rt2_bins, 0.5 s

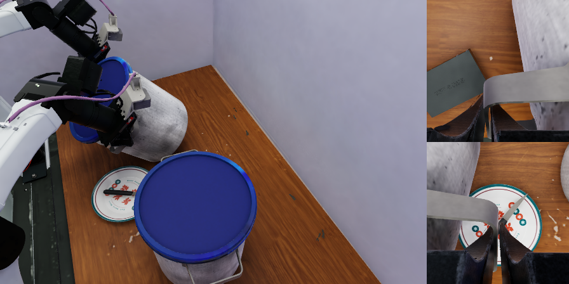R 322 23 232, 65 9 -76, 8 -100 -5, 3. L 307 339 232, 52 -2 -85, 1 -100 3, 3. Camera 319 -508 786, 26 60 -75, 92 -40 0

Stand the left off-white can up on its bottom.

0 183 130 130 134 110 123 255 182 130 126 127 131 129 255
